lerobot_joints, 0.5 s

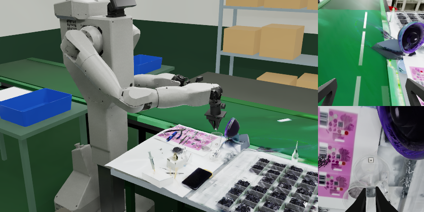R joints -54 -4 67 63 26 -45 77, 623 181 113, 1 17 -98, 99 10 3, 12. L joints -32 14 26 -123 19 27 15, 428 439 173, 94 0 -35, 0 -100 -2, 89. Camera 1367 -1445 880, -53 77 -34, 82 57 0
{"right_j1.pos": -54.3, "right_j2.pos": -3.5, "right_j3.pos": 66.6, "right_j4.pos": 62.5, "right_j5.pos": 26.3, "right_j6.pos": -45.4, "right_j7.pos": 77.4, "right_grip.pos": 13, "left_j1.pos": -32.2, "left_j2.pos": 14.1, "left_j3.pos": 26.1, "left_j4.pos": -123.0, "left_j5.pos": 18.7, "left_j6.pos": 26.6, "left_j7.pos": 15.3, "left_grip.pos": 99}

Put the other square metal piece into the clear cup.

{"right_j1.pos": -54.3, "right_j2.pos": -1.3, "right_j3.pos": 66.5, "right_j4.pos": 59.1, "right_j5.pos": 26.0, "right_j6.pos": -43.9, "right_j7.pos": 77.1, "right_grip.pos": 0, "left_j1.pos": -32.2, "left_j2.pos": 14.1, "left_j3.pos": 26.1, "left_j4.pos": -123.0, "left_j5.pos": 18.7, "left_j6.pos": 26.6, "left_j7.pos": 15.3, "left_grip.pos": 99}
